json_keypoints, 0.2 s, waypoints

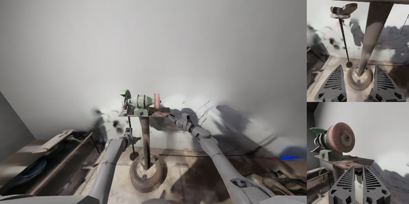R 625 -143 12, 86 51 -7, 51 -86 0, 28. L 520 213 -174, 75 -3 -66, -1 -100 4, 119. Base. Camera -111 23 490, 91 1 -41, 0 -100 0
{"right": {"points": [521.6, -204.4, 20.1, 612.5, -123.0, 11.8, 636.7, -163.9, 11.6]}, "left": {"points": [429.8, 216.7, -94.3, 519.1, 143.3, -170.8, 520.1, 282.0, -176.7]}, "base": [0.0, 0.0, 0.000]}

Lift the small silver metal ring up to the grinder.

{"right": {"points": [521.5, -204.5, 16.4, 612.3, -122.9, 7.9, 636.8, -164.4, 7.7]}, "left": {"points": [429.6, 216.7, -94.4, 518.9, 143.3, -170.8, 520.0, 282.0, -176.7]}, "base": [-0.1, -0.1, 0.000]}
